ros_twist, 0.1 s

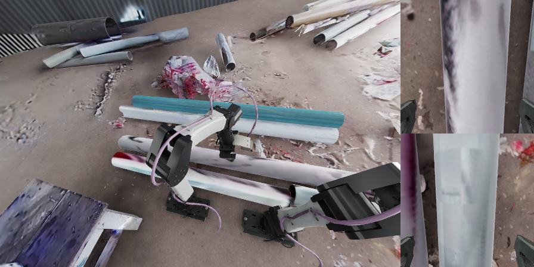R 129 -507 123, -2 -25 -97, -100 2 1, 90. L 255 6 123, -4 -27 -96, -100 0 4, 89. Camera -80 1 733, 54 24 -81, 24 -96 -12

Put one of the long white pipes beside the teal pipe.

right_twist: {linear: {x: 0.000, y: 0.000, z: 0.000}, angular: {x: 0.00, y: 0.00, z: 0.00}}
right_gripper: {position: 0.090}
left_twist: {linear: {x: -0.026, y: -0.010, z: -0.015}, angular: {x: 0.00, y: 0.04, z: 0.01}}
left_gripper: {position: 0.090}
